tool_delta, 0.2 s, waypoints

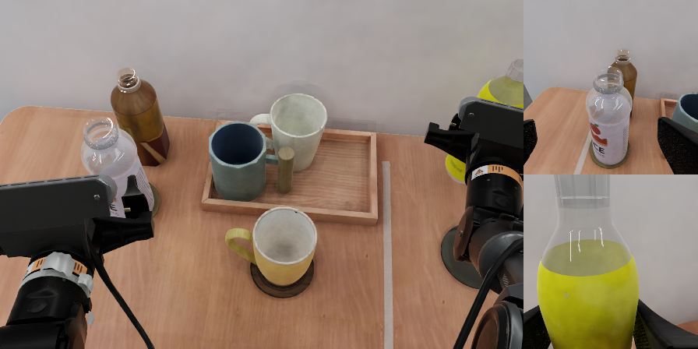R 304 534 435, 32 23 92, 94 -1 -33, 57. L -196 497 296, -11 41 91, 99 0 12, 99. Camera 703, 0 84 54, 100 0 0

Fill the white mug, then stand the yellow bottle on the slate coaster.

R502449491507499485460 L500500500500500500501
